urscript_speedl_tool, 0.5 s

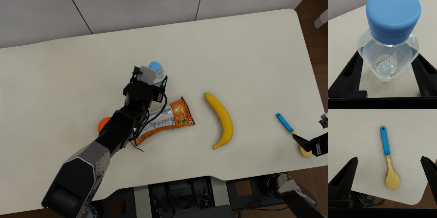R 437 718 83, -20 84 51, 91 -3 41, 97. L -28 735 260, 34 46 82, 93 0 -38, 67. Camera 840, 0 98 20, 100 0 0

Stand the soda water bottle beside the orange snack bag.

speedl(in_tool([0.000, 0.000, 0.000, 0.00, 0.00, 0.00]), a=5) # right
rq_move(0) # right
speedl(in_tool([0.002, -0.001, 0.001, 0.01, 0.01, 0.00]), a=5) # left
rq_move(1) # left
